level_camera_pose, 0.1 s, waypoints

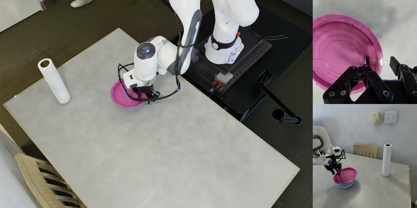R -55 1097 691, -4 100 3, 88 5 -47, 45. Camera 1189, 0 86 52, 100 0 0
R486774423496600503588505453045

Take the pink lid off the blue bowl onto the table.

R487767423496600503588505453044
